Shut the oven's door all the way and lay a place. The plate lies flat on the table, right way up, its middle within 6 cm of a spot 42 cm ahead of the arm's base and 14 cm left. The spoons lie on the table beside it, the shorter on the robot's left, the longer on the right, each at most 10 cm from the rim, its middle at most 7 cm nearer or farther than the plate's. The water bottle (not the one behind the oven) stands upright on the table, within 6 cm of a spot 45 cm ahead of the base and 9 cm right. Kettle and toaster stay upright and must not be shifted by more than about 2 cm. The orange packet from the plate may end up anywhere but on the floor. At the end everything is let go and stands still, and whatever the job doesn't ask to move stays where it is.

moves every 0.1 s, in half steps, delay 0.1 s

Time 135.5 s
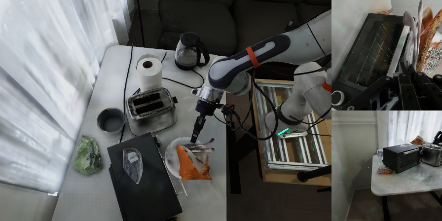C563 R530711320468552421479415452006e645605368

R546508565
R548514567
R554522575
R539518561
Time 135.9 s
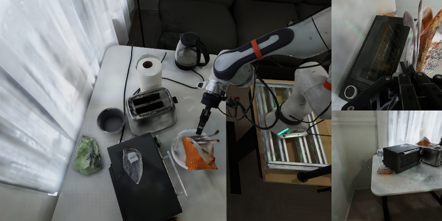C563 R537713330468552421480415452006e650604371

R535532553
R530550548
R532568550504496499495
R522558541505496497495
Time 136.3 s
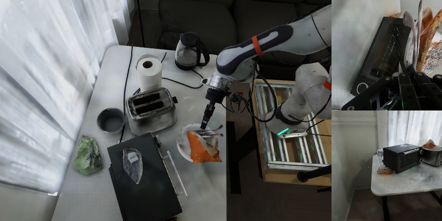C563 R542718337467552421480414452006e651604372

R514570539505498497495
R509580536505498497494
R508592538
R502576532
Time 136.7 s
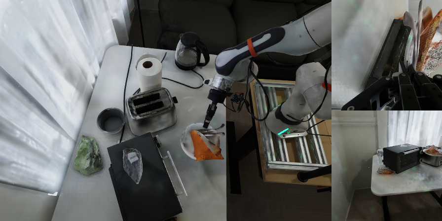C563 R547727341468553422480415451006e646605372

R501582534
R499586535
R498594539502500499494
R493576533
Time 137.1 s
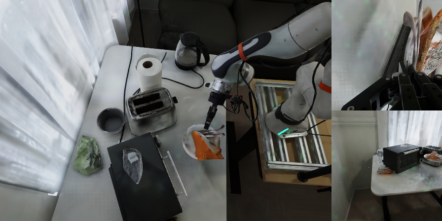C563 R550737344468553422480415450006e637606372

R492582535
R492588537
R495598540505498497494
R492582537
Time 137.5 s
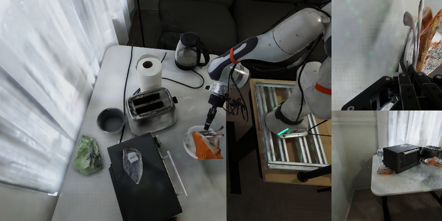C563 R552748347468554422480416450006e627610372

R492584535
R490580535
R493580533
R493570531
